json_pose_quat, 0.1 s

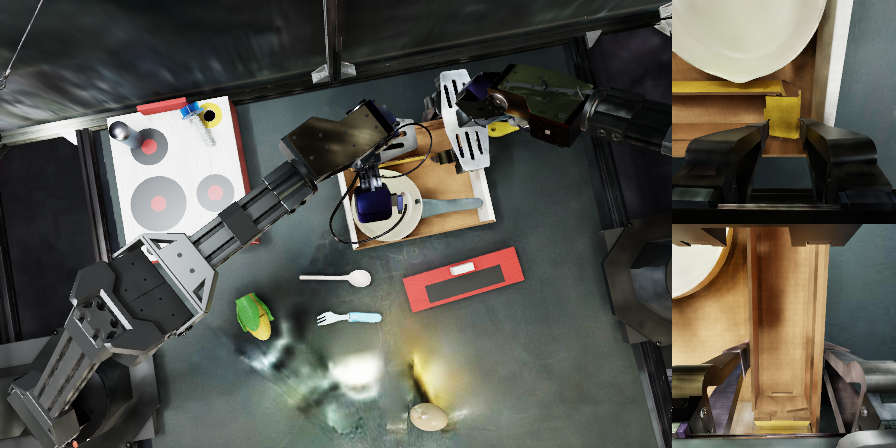R 294 -141 22, 1 19 -98, 100 2 2, 50. L 295 -13 41, 8 -1 -100, 0 100 -1, 23. Camera 131 54 767, 7 -2 -100, -19 -98 0
{"right": {"position": [0.294, -0.141, 0.022], "rotation": [0.065, -0.695, -0.712, -0.074], "gripper": 0.050}, "left": {"position": [0.295, -0.013, 0.041], "rotation": [0.039, -0.002, 0.999, -0.003], "gripper": 0.023}}

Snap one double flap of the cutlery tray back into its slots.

{"right": {"position": [0.295, -0.147, 0.012], "rotation": [0.062, -0.699, -0.710, -0.063], "gripper": 0.045}, "left": {"position": [0.292, -0.012, 0.030], "rotation": [0.035, 0.000, 0.999, 0.001], "gripper": 0.025}}
